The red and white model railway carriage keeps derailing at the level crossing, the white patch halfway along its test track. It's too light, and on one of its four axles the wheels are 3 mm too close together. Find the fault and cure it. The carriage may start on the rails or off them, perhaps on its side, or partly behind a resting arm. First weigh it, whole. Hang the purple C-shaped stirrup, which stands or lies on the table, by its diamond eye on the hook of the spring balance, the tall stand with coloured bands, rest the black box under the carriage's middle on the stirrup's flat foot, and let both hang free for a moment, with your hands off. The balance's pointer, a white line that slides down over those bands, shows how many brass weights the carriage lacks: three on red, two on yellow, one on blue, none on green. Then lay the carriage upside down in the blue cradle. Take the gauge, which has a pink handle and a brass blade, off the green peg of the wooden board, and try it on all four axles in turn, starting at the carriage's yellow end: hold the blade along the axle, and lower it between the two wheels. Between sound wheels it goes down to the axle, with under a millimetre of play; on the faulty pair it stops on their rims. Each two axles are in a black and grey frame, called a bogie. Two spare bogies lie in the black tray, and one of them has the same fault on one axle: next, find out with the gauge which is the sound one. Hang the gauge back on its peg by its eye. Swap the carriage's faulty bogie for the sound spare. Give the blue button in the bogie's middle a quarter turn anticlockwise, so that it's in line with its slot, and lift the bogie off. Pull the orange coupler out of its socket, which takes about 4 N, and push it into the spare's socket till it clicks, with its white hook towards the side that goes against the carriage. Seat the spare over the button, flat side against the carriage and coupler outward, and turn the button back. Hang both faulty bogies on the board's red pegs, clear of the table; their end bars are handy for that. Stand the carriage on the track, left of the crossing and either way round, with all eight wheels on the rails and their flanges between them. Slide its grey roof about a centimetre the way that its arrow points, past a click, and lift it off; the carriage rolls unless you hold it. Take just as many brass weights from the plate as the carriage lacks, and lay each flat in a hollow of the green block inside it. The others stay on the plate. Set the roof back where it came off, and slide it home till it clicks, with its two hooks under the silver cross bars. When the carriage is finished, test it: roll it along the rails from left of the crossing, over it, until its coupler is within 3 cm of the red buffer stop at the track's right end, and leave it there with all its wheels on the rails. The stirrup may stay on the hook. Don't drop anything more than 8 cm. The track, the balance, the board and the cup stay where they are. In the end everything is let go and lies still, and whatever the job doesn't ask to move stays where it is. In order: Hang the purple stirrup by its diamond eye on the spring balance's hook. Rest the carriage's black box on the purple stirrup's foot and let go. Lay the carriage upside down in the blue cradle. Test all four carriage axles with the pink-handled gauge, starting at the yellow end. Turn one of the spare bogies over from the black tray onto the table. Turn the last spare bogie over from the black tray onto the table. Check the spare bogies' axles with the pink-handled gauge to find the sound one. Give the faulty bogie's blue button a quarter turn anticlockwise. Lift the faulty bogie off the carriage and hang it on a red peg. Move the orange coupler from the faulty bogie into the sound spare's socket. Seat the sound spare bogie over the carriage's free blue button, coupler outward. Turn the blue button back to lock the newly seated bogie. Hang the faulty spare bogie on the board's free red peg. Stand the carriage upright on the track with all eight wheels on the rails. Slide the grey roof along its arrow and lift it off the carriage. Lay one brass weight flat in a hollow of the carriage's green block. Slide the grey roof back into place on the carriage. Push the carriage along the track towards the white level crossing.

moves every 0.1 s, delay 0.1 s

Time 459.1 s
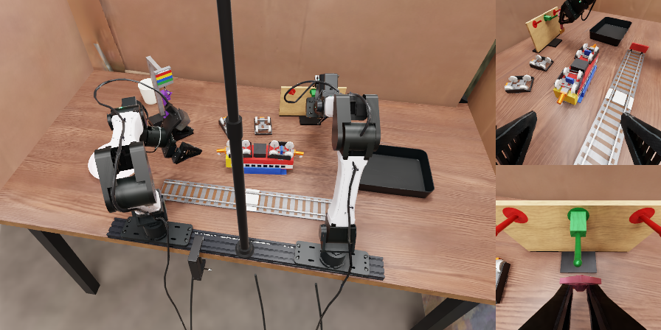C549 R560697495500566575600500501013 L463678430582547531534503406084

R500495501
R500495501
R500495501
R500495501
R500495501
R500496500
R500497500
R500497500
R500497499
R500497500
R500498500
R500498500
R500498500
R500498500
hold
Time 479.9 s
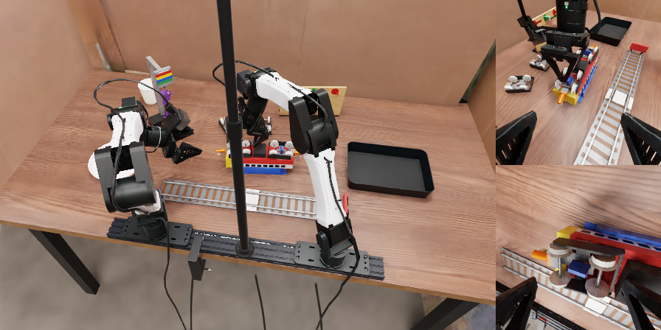C549 R493701450471595494595530510084 L463678430582547531534503406084

R503494495491530504500
R503494495491530504500
R503494495490529504500
R503494495489529503500
R503494495489529503500
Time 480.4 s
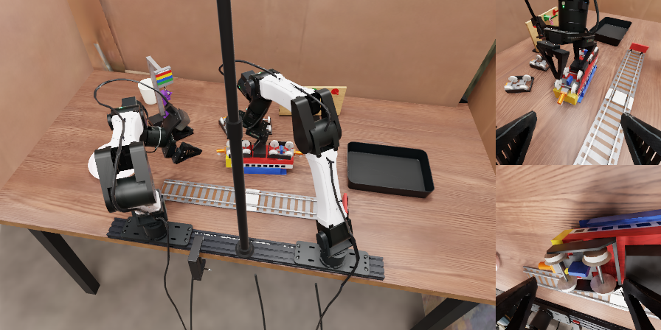C549 R493701451464593494590533471084 L463678430582547531534503406084

R503495495489529503500
R503495495489529503500
R503495496489529503500
R503495496489529504500
R503495495489529504500
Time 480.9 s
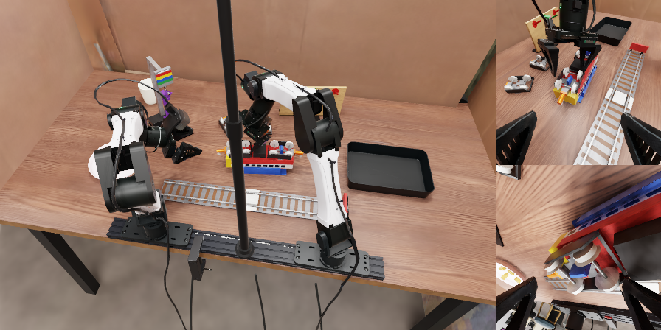C549 R494702451459591494574529439084 L463678430582547531534503406084

R504494494488529503500
R503494494487528503500
R503494495487528503500
R503495495487528503500
R504496495487528503500
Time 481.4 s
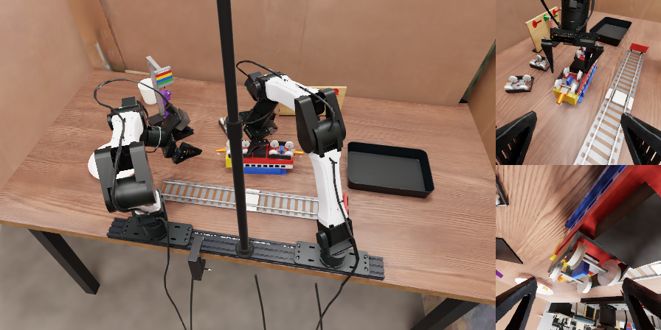C549 R494702451455589495549520415084 L463678430582547531534503406084

R503495495487528503500
R503495495487528503500
R503495495486528503500
R503495495488525503500
R503495496489522502500
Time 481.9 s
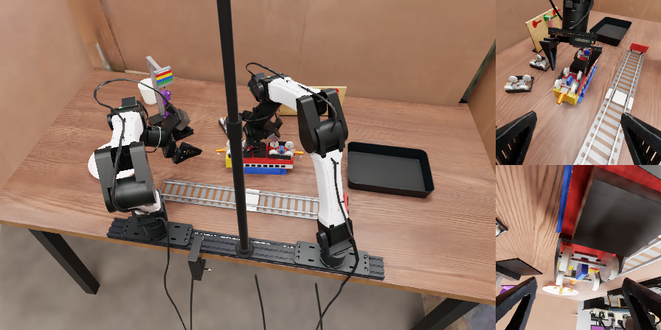C549 R495702451450587496519507402084 L463678430582547531534503406084

R503495495492515501500
R503495495496510501500
R503495495498506501500
R503496495499504500500
R503496495
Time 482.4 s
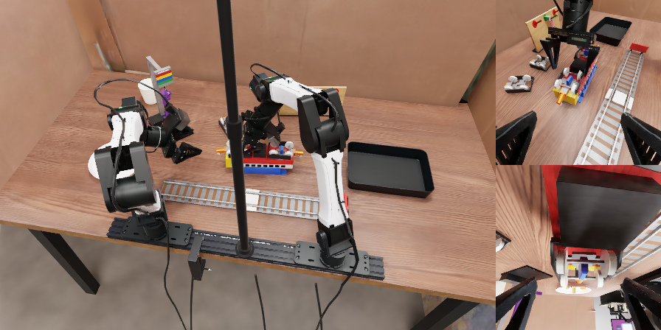C549 R495702451449586496509501400084 L463678430582547531534503406084

R503496495
R503496496
R502498498
hold
hold
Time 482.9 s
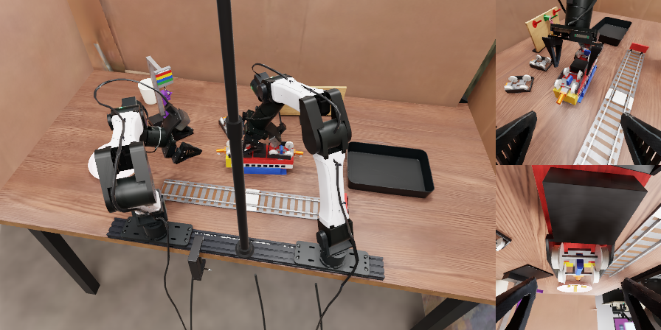C549 R495701450448586497506500400084 L463678430582547531534503406084

hold
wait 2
R495507500500502499500
R490513499500505500500
R489517498500505499500
R487518494500503498500
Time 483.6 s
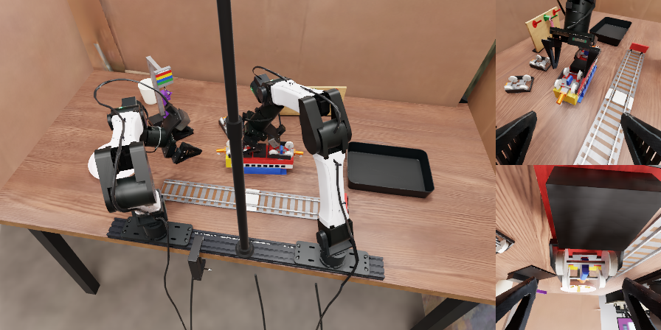C549 R494704451447585501502502400084 L463678430582547531534503406084

R488513495
R492513495500500498500
R495509497
R498508496
R499507496
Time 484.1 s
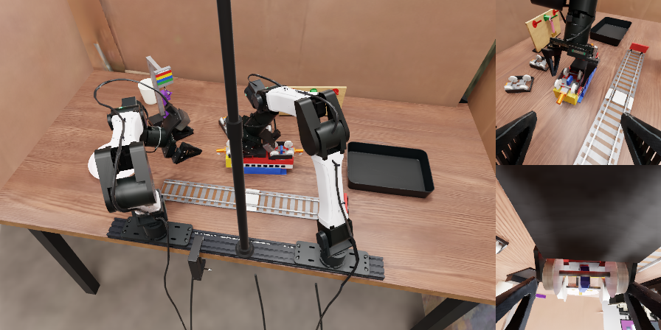C549 R491707451447585503501504400084 L463678430582547531534503406084

R499507496
R499507496498499498460
R499507496498499498460
R499506497499500498460
R500506497499500499460
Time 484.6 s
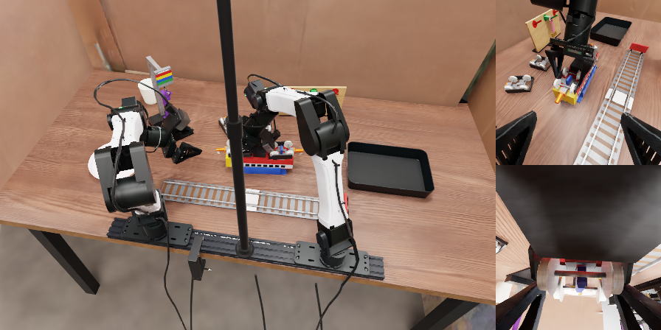C549 R491707450447585503501504400064 L463678430582547531534503406084

R500506497499500499460
R500506497
R500502497
R500499497
R500496497
R500492498
R499484499
R499476500
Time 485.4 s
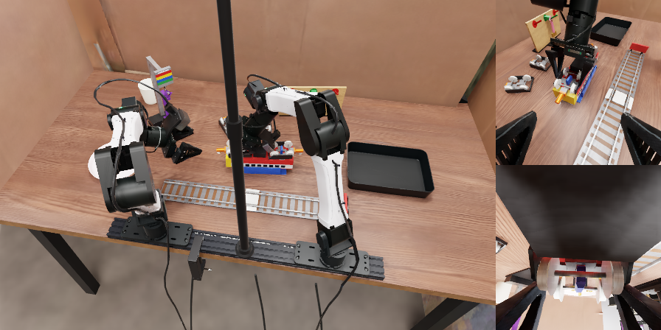C549 R491707450448585502502504400064 L463678430582547531534503406084

R498469503
R496463509504500502490
R495465513506500503490
R495471513506500504490
R496477511506500504490
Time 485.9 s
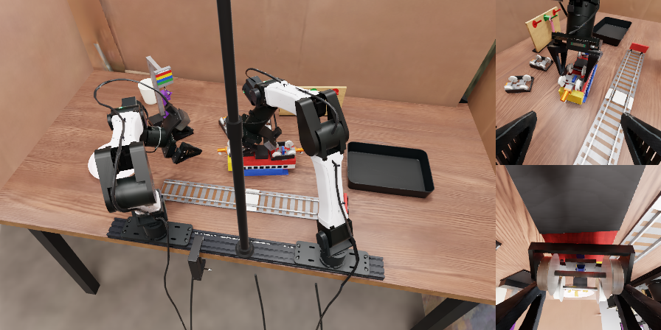C549 R492703447452587497502498400064 L463678430582547531534503406084

R495478511506500504490
R496479510506500504490
R496478510506500504490
R496481509505500504490
R497484507504500503490
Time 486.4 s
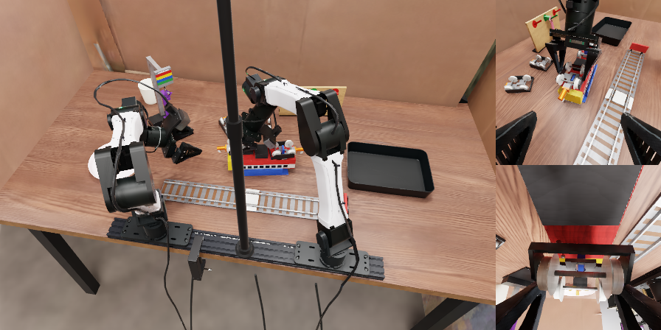C549 R491700449451587500502501400064 L463678430582547531534503406084

R499491504502500502490
R500497501
hold
hold
hold
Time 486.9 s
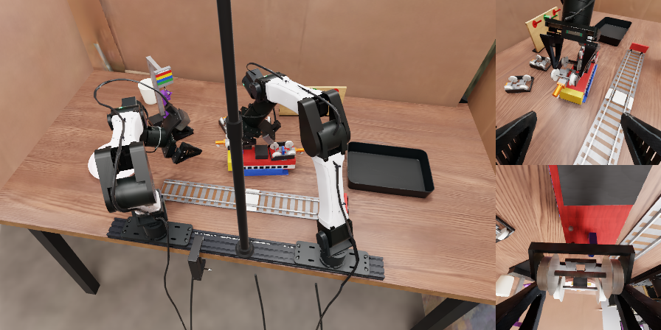C549 R491697450449586502502504400064 L463678430582547531534503406084

hold
R511501500502497502490 L510504501504501498460
R522501501505494503490 L520508503507502495460
R532495504510489504490 L529510505508501493469
R535491505514486503490 L533510509507500491487
R533489505517482504490 L534510511505498489494
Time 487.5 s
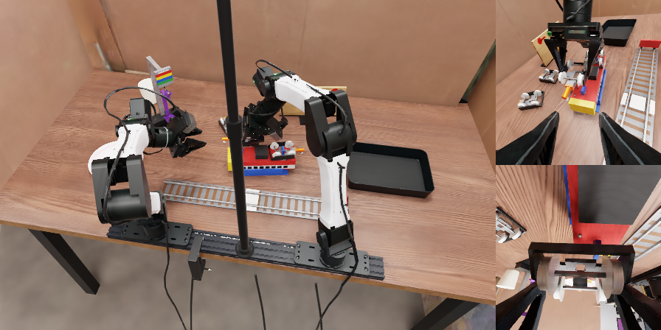C549 R497694452446584506505510401064 L469678435584538538530525408036

R531488505519481504490 L533514512502497489500
R529486507519481504490 L530516512500496490500
R527482508520481503490 L528517515500496491500
R517487505515484503490 L518518513497495494500
R519486505516484503490 L519518515499495495500
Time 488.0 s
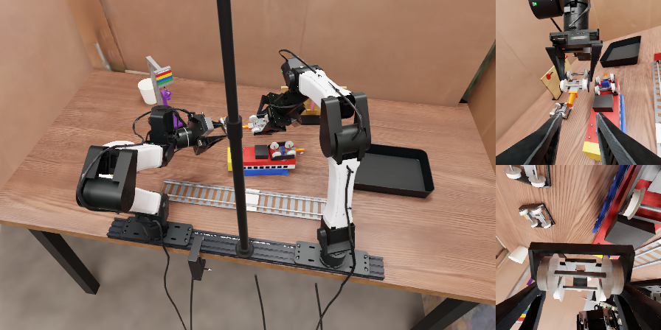C549 R511686459440578516520534408064 L484677441590516540530543415033

R521484507517484503490 L522511518506496494500
R515485505515486503490 L517513515503496496500
R511486505514488503490 L513515514499495498500
R506489502511490502490 L513506514501495498500
R504490501508491502490 L514502515502496499500
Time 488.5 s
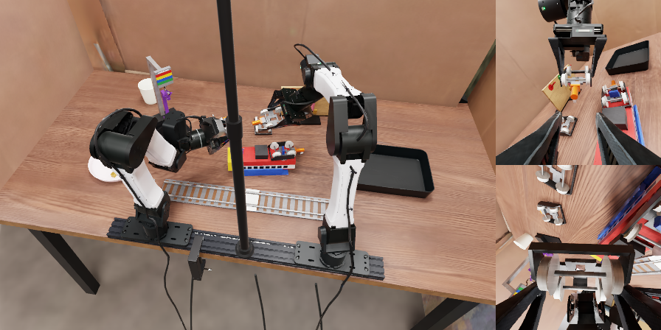C549 R519682461435573519531549418064 L493680446592505540533549419033

R503491502507493502490 L512498516503496499500
R504492503507494502490 L510492517506496498500
R502496502505496501490 L507493514505496498500
R500498501503497501490 L507496512503496499500
R498499500502498500490 L508496511502496499500
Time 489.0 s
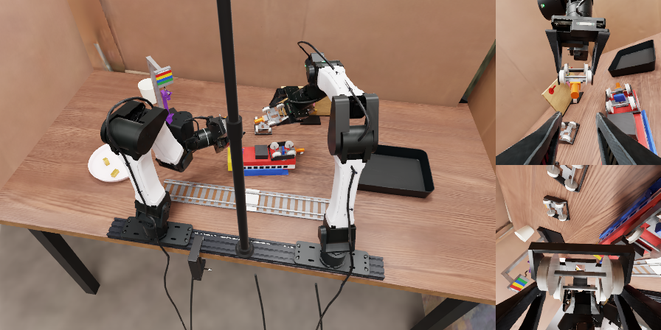C549 R520679462433571519534553422064 L497680449591503540533551421033

R498499500 L509496511502496499500
R498500500 L508496512502496499500
R498500500 L507496512502496500500
R499500501 L504496511502496500500
L502496509502497500500
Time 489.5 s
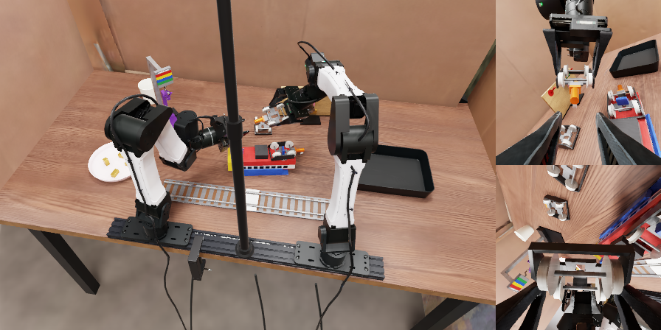C549 R520679462433571519534553423064 L500680450591502541534552422033

L501498508501497500500
L501498507
L501498507
L501499506
L501500504
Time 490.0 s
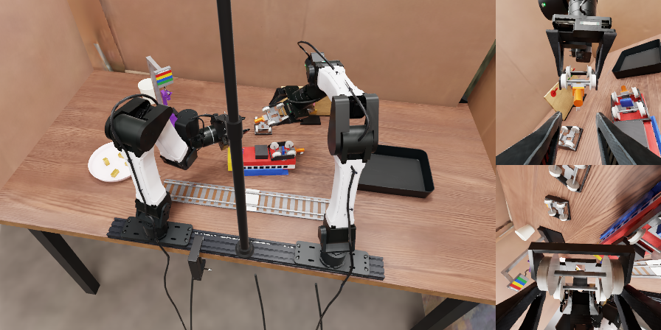C549 R520679462433571520535554423064 L500679452591501542535553423033

L500500502
hold
hold
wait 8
L509501503
L517502507
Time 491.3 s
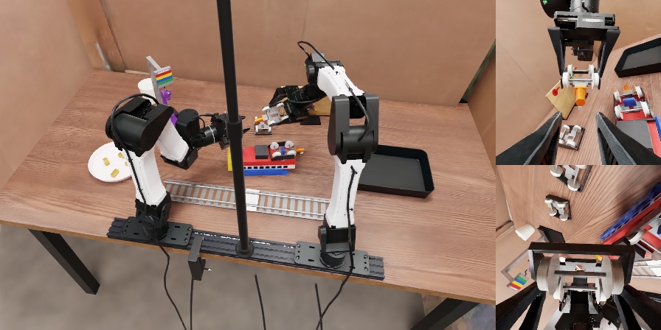C549 R520679462432571520535554424064 L500679452590502543536553423033

L523504510
L522504512
L517502511
L513501510500498500500
L506501506
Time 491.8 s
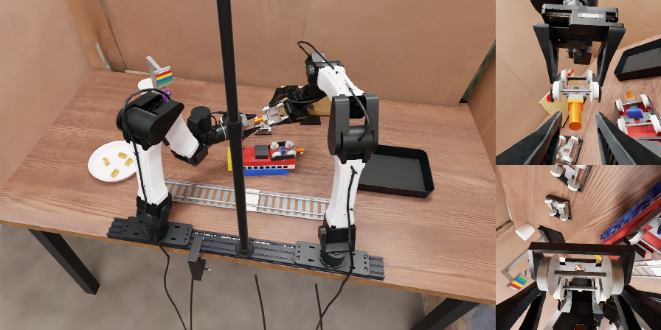C549 R520679462432571520535554424064 L509680456591502542535553423033

L502502504
L500503502
L500502502
L500502502500500500468
L500501501500500500468
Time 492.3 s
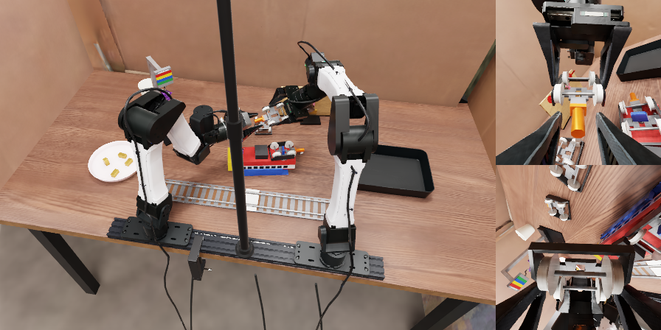C549 R520679462432571520535554424064 L510680457591502542535553423022

L500501501500500500489
L500501501500499500490
L500501501500499500490
R505502503501501498490 L496505502499499500490
R511502507502503497490 L492508503498498501490
R513503508502504496490 L491509502498497501490
R515503509502504495490 L491510500497498502490
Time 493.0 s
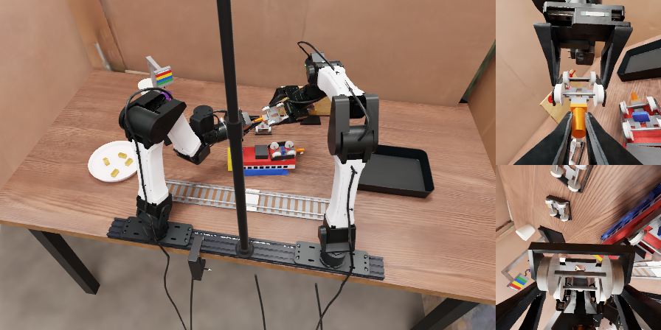C549 R520679463433571520535555424064 L510680457590501543535553423011

R517503510503505494490 L491511500497498502490
R520503512503505494490 L490511499497498502490
R522503513503506493490 L490512499497498502490
R524504514504507492490 L489512499496498502490
R523504513503506492490 L490512499496498502490
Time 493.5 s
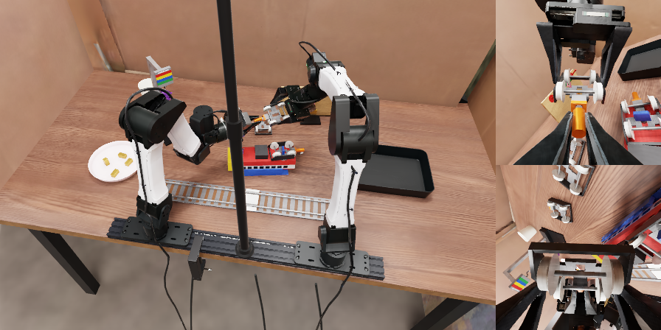C549 R524680465435572524533556424064 L509680458590502544536553423011

R515503508502504494490 L492510498497498502490
R507502504501502496490 L495506498498499501490
R503501502500501497490 L498503498499500500490
R502501502500501497490 L495499496
R503501502500501497490 L491498494
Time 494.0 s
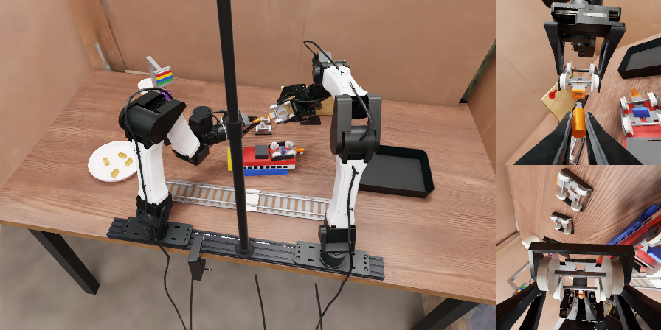C549 R526680466437573527533556424064 L509681457590503544536552423011

R503501502500501497490 L489498493501501500490
R503501502500501497490 L488495492
R503501502500501497490 L491493492
R503501502500501497490 L491493491
R503500502 L491494491
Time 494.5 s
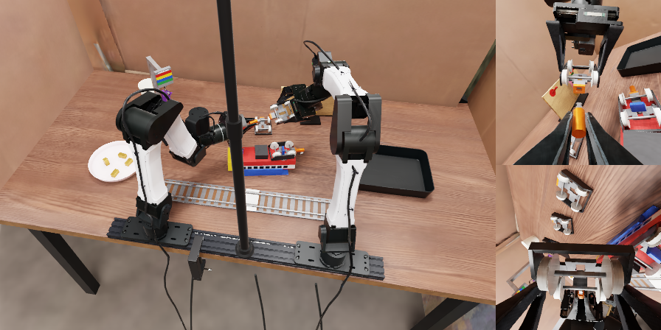C549 R527680466438574527533556424064 L506681456590503544536552423011

R502499502 L490496491
R501498503 L492496492
R500498503 L494497494
R499498503 L496497495
R499499502 L496497495
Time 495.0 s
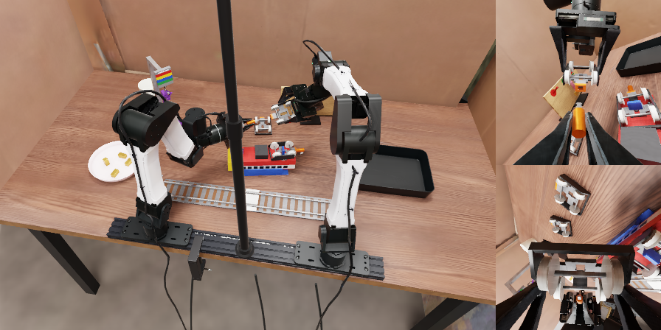C549 R528681467440575527534555423064 L504681455590503544536552423011

L496497495
L496497495
L498497496
L499499498
hold
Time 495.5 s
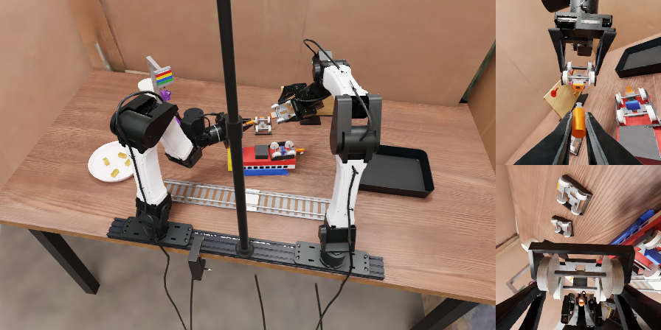C549 R528680467440575528534555424064 L503680454590502543536553423011

hold
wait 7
R497502498504497496490
R496502496508494492490
R500505500512492486490
R507508502513492482490
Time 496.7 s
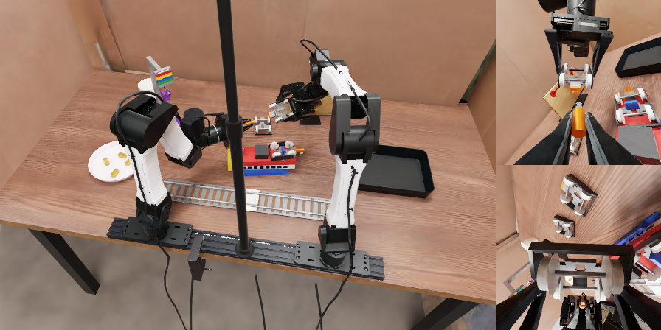C549 R525681468442576529540558429064 L503680454590502543535553423011

R512509504515492479490
R514509505516492478490
R515509505516492478490
R515508505517492477490
R516507505517492477490
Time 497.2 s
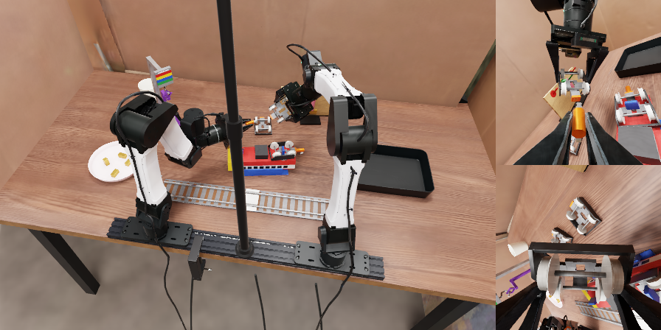C549 R527684474455580541559560447064 L503680454590502543535553423011

R516507504516492476490
R517507504516492476490
R517507504516492476490
R517507504516492476490
R518506504516492476490
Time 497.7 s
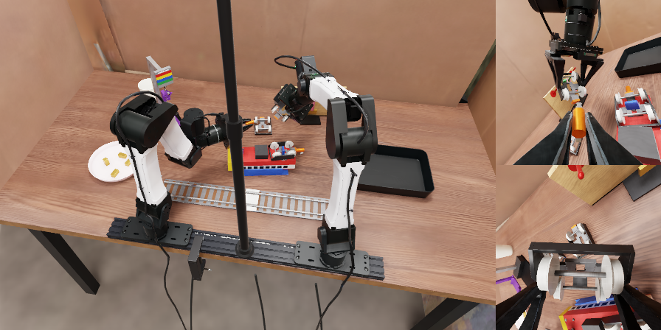C549 R530687480470578555578553468064 L503680454590502543536553423011

R518506504515492476490
R517506503515493476490
R517513503513493475490
R516522503511492475490
R517520503511492475490
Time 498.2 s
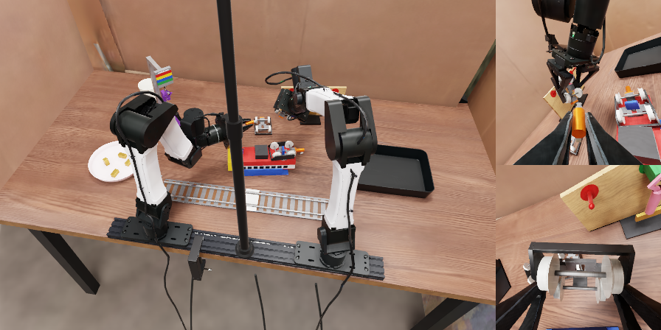C549 R533690486482570569592537487064 L503680454590502543536553423011

R517520503511493475490
R521522504511494475490
R525525506510495474490
R522523508507497478490
R520519509504498482490
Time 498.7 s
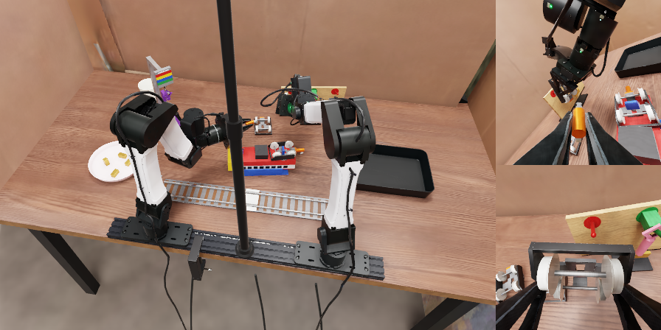C549 R536691492490556582599514503064 L503680454590502543536553423011

R516514508503499486490
R515510508503500489490
R514506507503501492490
R513506506502502494490
R512505506501502496490
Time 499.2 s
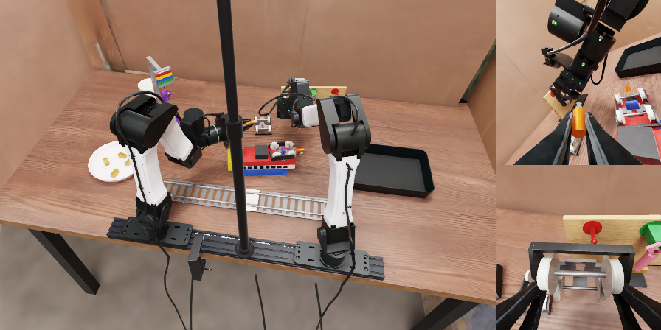C549 R536695496492553585600504507064 L503680454590502543536553423011

R511505508500502497490
R511503510501503498490
R510500509501503498490
R510500506501503498490
R511498504501503498490
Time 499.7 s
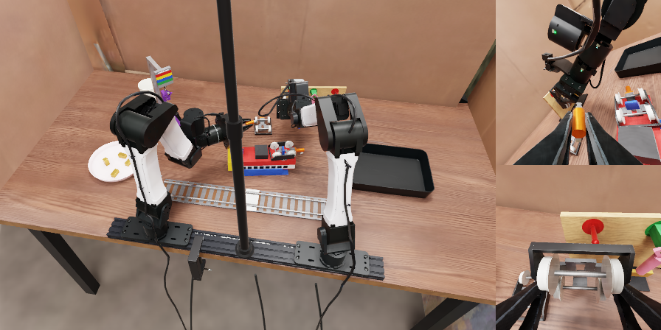C549 R536697498492553584600503508064 L503680454590502543536553423011

R511498502501503498490
R511498502501503498490
R511498502501502498490
R509499502
R506499501
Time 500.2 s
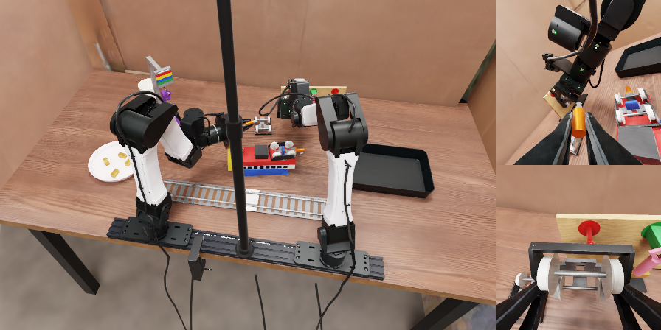C549 R538697498494553584600502507064 L503680454590502543536553423011

R502499501
hold
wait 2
R501503505
R502506509500501500490
R502505508
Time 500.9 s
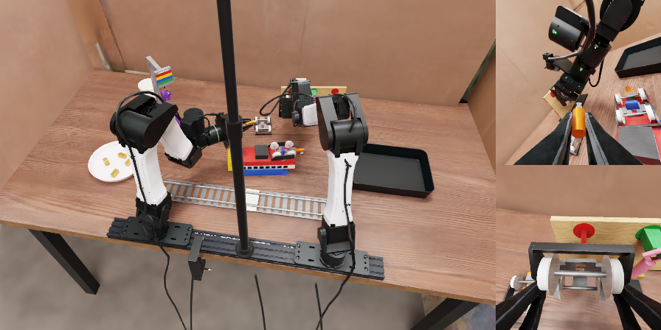C549 R539697500495552585600501506064 L503680454590502543536553423011

R501505507
R501502508
R501502509
R501504508
R500503506
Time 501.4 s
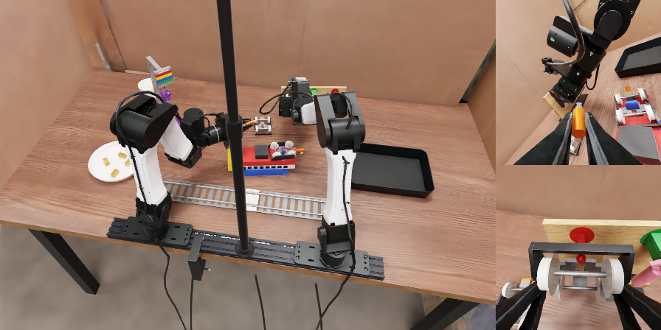C549 R539699504496552585600501505064 L503680454590502543536553423011

R500504506
R500503507
R500503506
R500502503
hold
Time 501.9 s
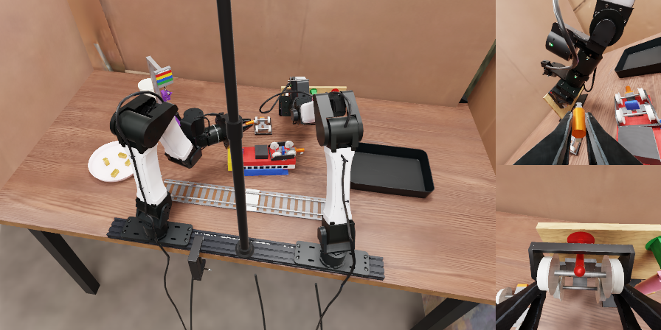C549 R540700506496552585600501505064 L503680454590502543536553423011

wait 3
R499502500
R499502500
R499503503
R499505506
R499506509
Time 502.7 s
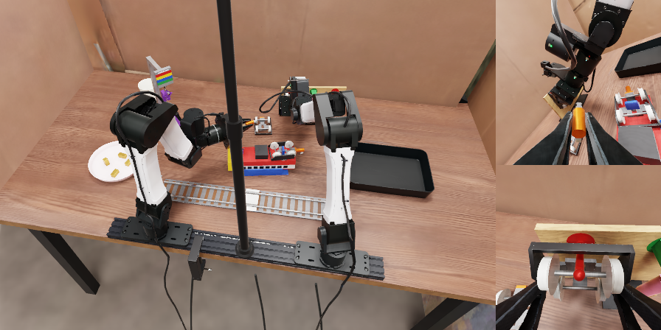C549 R540700507496552585600501505064 L503680454590502543536553423011

R499507509
R499504505
R499501502
R499499500500499500517
R499499500500499500517
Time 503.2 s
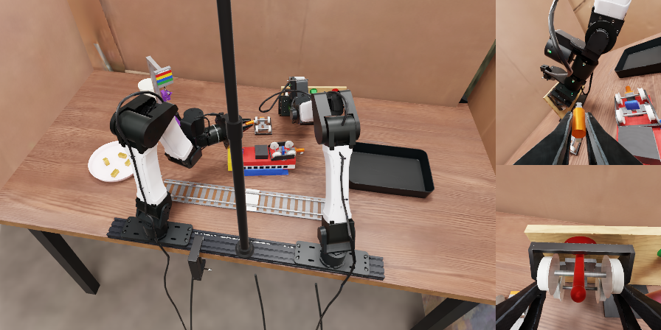C549 R540702509496552585600500504065 L503680454590502543536553423011

R499500500500499500515
hold
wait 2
R496492487
R492483475
R490481462497500501500
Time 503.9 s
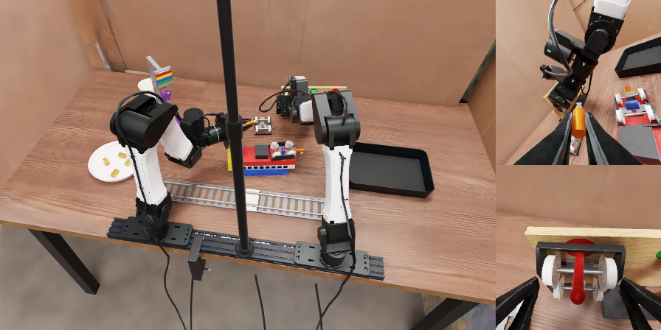C549 R540702508496553584600500505080 L503680454590502543536553423011

R486477457496500501500
R473487468491500501500
R465502479485501500500
R473504490489502501500
R472498496491503501500
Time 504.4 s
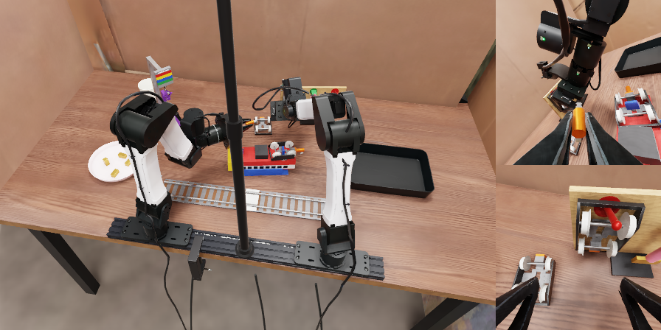C549 R532701495494566575600499508080 L503680454590502543536553423011

R471506491486504500500
R464512488483503500500
R461511490485503501500
R472507494490504501500
R481509500493504501500
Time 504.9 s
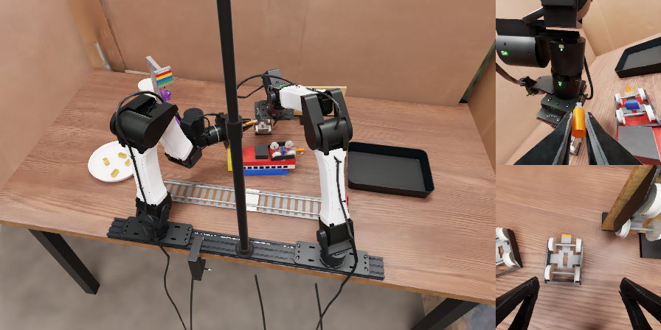C549 R518704490495583556600500509080 L503680454590502543536553423011

R487513502494504500500
R488516503494503500500
R487515501495502500500
R489510500497502500500
R493507501
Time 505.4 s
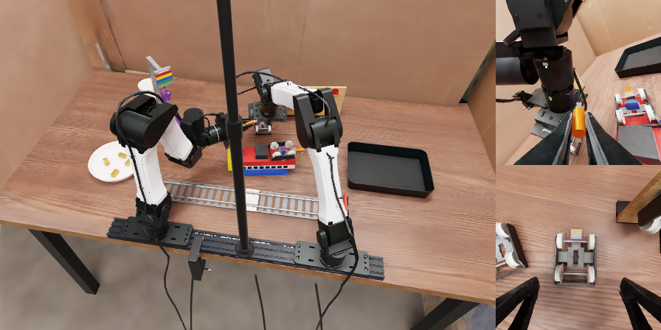C549 R515709491496587549600500507080 L503680454590502543536553423011

R496507502
R497509503
R498510504
R499509505
R500506504
